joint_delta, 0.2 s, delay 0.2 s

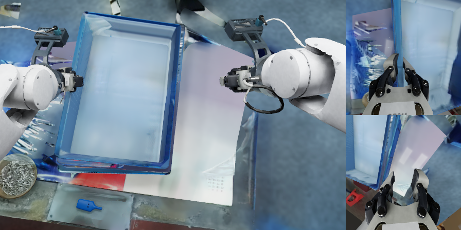R joints 36 -65 -53 -89 62 16 29, 549 -107 200, 42 33 -85, 24 -94 -25, 45. L joints 28 -44 -22 -78 8 19 -51, 602 270 125, 54 -16 -83, -12 -99 11, 5. Camera 178 32 891, 39 -1 -92, -2 -100 0

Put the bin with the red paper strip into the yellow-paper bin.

R500500500500500500500501 L500499503497503503502495
